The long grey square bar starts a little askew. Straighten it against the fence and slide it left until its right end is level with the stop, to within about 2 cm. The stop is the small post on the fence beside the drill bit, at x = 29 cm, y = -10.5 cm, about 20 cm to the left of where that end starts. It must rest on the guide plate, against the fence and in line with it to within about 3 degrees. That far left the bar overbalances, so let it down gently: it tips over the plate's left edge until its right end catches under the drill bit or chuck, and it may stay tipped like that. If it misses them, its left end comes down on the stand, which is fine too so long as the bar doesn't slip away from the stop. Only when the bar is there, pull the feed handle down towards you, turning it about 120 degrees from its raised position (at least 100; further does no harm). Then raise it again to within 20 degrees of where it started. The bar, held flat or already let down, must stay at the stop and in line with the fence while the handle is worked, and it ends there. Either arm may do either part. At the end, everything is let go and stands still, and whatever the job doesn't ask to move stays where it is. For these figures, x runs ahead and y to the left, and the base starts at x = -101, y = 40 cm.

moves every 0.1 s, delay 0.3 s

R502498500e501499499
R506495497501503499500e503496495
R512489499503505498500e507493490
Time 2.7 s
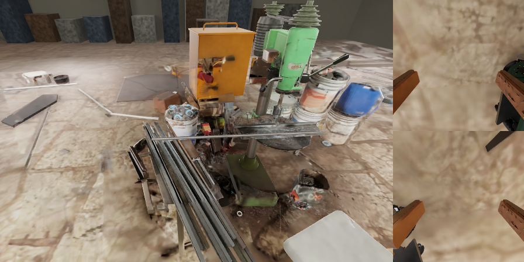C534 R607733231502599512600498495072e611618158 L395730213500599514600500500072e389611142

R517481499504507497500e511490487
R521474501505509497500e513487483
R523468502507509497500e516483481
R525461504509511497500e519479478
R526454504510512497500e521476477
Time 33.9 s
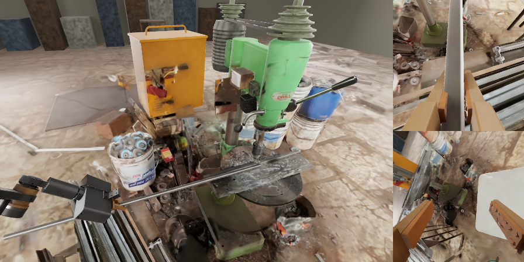C534 R629613260510563577560559445054e664558140 L440652354562575524536500407009e381538289

R499503498 L497499501
R499502498 L498499500
R500502498
R500503499
R500503498
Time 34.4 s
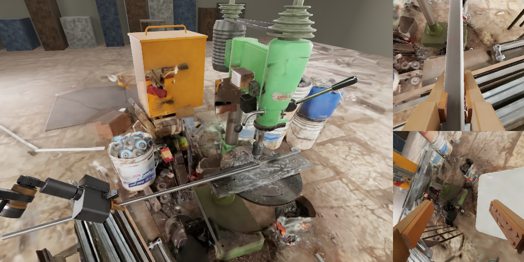C534 R630613260510563577560558445054e665557141 L439652354562575524536500407009e380538289

R499502498
R500502498
R500502499
R500503499
R499503498
R499502498
R500502498
R500502499
R500503498
R499503498
R500503498 L499503500
R500502499 L499506500500500499492
R500502498 L500506500
R499502498 L499506499501500499492
R500503499 L500506499501500498492
R500503499 L500506499
R499502498 L499505500501500499492
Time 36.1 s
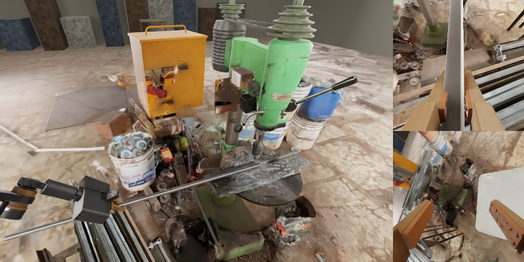C534 R630613260510563577560558445054e665557141 L439653354563574524536500407009e379540289

R500502498 L499505500
R500503498 L500505499500500499492
R500503498 L500503499
R500502499 L499503499
R499502499 L500503500501500499492
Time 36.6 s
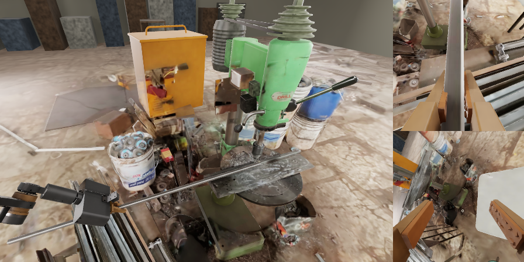C534 R629613260510563577560558445054e665557141 L439656354565572525536500407009e378544288

R499502498 L500504500
R500503498 L499504499
R500503498 L499503499500500499492
R500502498 L500502500
R499502498 L500503500
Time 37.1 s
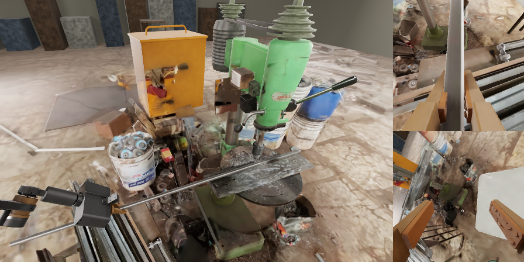C534 R630613260510563577560558445054e665557141 L439657354566571526536500407010e377547288

R499503499 L500503500501500499491
R500503499 L500503499
R500502498 L499503499
R500502498 L499502500
R500503498 L500502500
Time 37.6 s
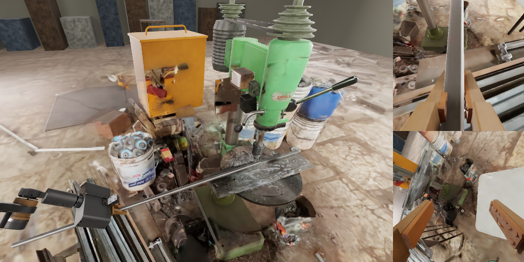C534 R629613260510563577560558445054e665557141 L439659354567569526537500407010e377548288

R499503498 L500502500500501499538
R499502499 L500501499500501499538
R500502499 L499502499502502501531
R500503498 L500501499502502501520
R500503498 L500501499501501501508
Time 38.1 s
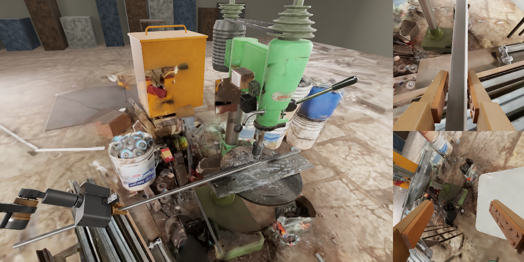C534 R629613260510563577560558445054e665557141 L439658355568568527539498408021e377550288

R500502498
R499502498
R499502499 L500501498502502501500
R500503499 L500501498502502501500
R500503498
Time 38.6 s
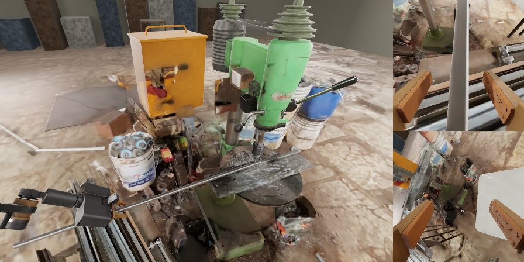C534 R630613260510563577560558445054e665557141 L439659355568568527539498408047e377550288

R500502498
R500502498
R499503498
R499503498
R500502499
